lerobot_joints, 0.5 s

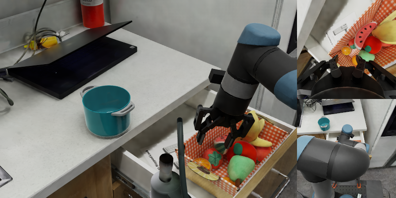R joints -196 -75 126 -145 -78 25, 509 47 170, 14 17 -98, -64 -74 -22, 62. Camera 149 595 746, 60 -55 -58, -67 -74 0
{"j1.pos": -195.8, "j2.pos": -75.4, "j3.pos": 125.9, "j4.pos": -145.5, "j5.pos": -78.3, "j6.pos": 25.4, "grip.pos": 73}

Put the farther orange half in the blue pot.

{"j1.pos": -195.1, "j2.pos": -70.3, "j3.pos": 126.4, "j4.pos": -151.5, "j5.pos": -78.1, "j6.pos": 26.2, "grip.pos": 72}
